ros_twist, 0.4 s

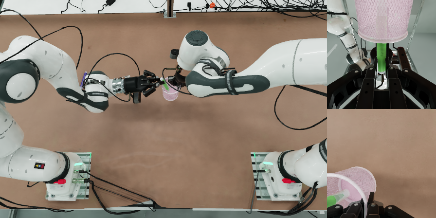R 362 -35 180, 0 11 -99, -2 -99 -11, 6. L 360 49 249, 1 -97 25, 100 0 -3, 16. Camera -48 31 1044, 33 1 -95, 0 -100 -1

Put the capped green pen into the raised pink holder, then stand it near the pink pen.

right_twist: {linear: {x: 0.000, y: 0.000, z: 0.000}, angular: {x: 0.00, y: 0.00, z: 0.00}}
right_gripper: {position: 0.000}
left_twist: {linear: {x: -0.002, y: -0.007, z: -0.023}, angular: {x: 0.00, y: 0.00, z: 0.01}}
left_gripper: {position: 0.000}
